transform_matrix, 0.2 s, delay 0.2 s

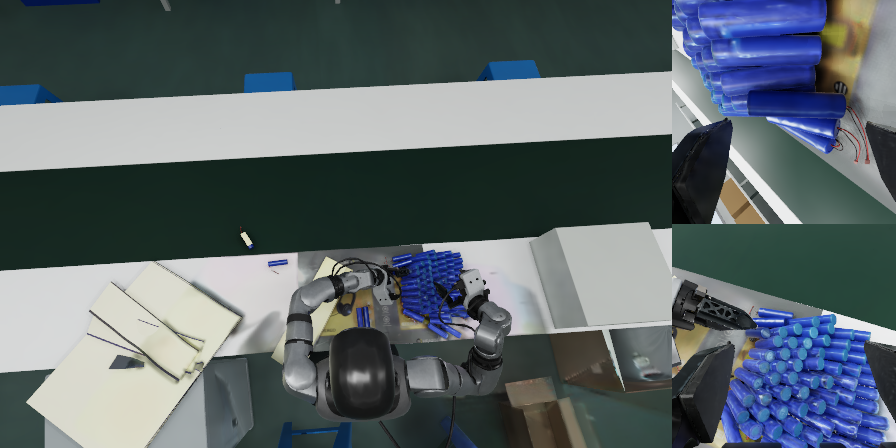R 232 -279 199, 73 32 -60, 37 -93 -4, 80. L 289 -161 53, 22 -72 -66, 9 69 -72, 79. Camera 68 55 1104, 36 -2 -93, -6 -100 0
right matrix: 0.573 0.370 0.731 0.232 0.192 -0.928 0.319 -0.279 0.797 -0.043 -0.603 0.199; gripper: 0.080
left matrix: -0.971 0.091 0.221 0.289 -0.099 0.688 -0.719 -0.161 -0.217 -0.720 -0.659 0.053; gripper: 0.079

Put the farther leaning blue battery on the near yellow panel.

left matrix: -0.972 0.098 0.215 0.288 -0.088 0.693 -0.715 -0.168 -0.219 -0.714 -0.665 0.047; gripper: 0.080
